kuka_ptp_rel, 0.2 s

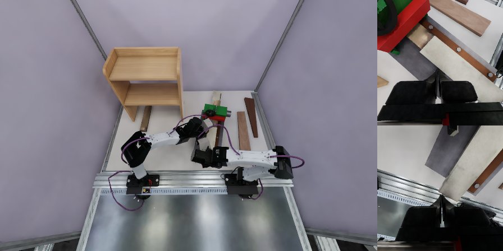R joints 79 73 55 -56 24 57, 87 -77 119, 46 16 -87, 33 -94 0, 0. L joints -54 100 63 1 7 5, 264 -92 114, 37 -73 -57, -89 -46 1, 0. Camera -180 11 964, 52 1 -85, -1 -100 -1

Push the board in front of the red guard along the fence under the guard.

R: PTP_REL {A1 -3.17, A2 -0.10, A3 0.03, A4 0.47, A5 -0.04, A6 1.09}
L: PTP_REL {A1 0.97, A2 0.99, A3 0.83, A4 0.52, A5 1.22, A6 -0.03}
